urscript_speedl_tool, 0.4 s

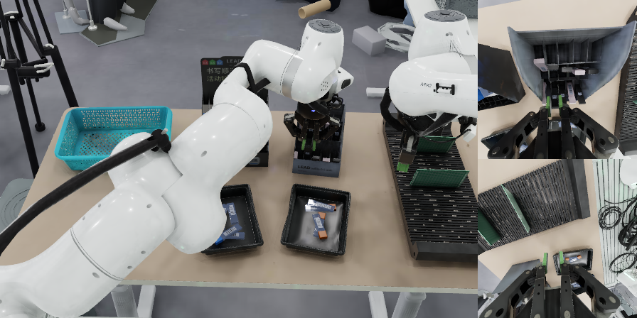R 357 796 862, 0 100 0, -33 0 -94, 23. L 175 888 1024, 1 100 8, 99 0 -15, 15. Camera 968, 0 68 74, 100 0 0

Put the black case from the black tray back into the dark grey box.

speedl(in_tool([0.000, 0.000, 0.000, 0.00, 0.00, 0.00]), a=5) # right
rq_move(183) # right
speedl(in_tool([-0.002, 0.002, 0.030, 0.00, -0.01, 0.00]), a=5) # left
rq_move(255) # left
